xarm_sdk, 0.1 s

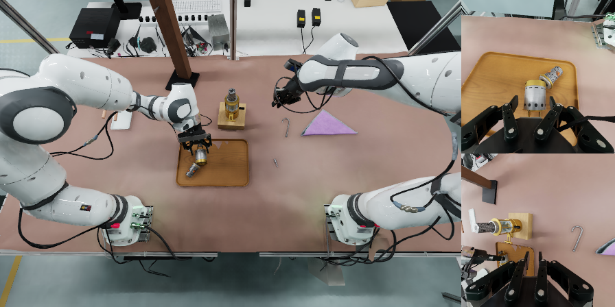R 451 -189 225, -1 40 -92, 0 -92 -40, 23. L 281 184 59, -51 -8 -86, -15 99 -1, 74. Camera -53 17 935, 35 1 -94, -1 -100 -1
right.set_servo_cartesian([450.7, -188.8, 225.2, -156.3, 0.3, 0.3])
right.set_gripper_position(225)
left.set_servo_cartesian([280.5, 184.4, 58.6, -179.6, -30.9, -171.7])
left.set_gripper_position(718)

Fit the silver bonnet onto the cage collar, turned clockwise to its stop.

right.set_servo_cartesian([450.7, -188.8, 225.2, -156.3, 0.2, 0.3])
right.set_gripper_position(219)
left.set_servo_cartesian([278.4, 183.9, 43.5, -180.2, -30.5, -172.2])
left.set_gripper_position(720)
